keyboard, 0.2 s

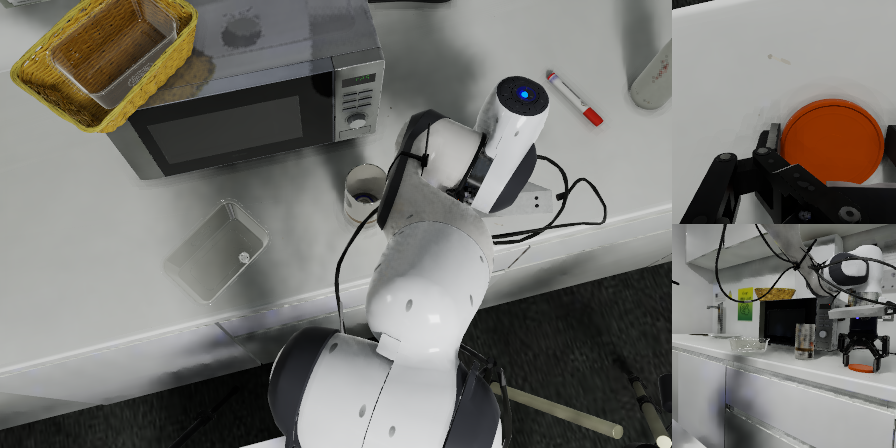R 250 1046 408, 1 100 -3, -100 1 -6, 79. Camera 1050, 0 95 32, 100 0 0

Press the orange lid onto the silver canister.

-
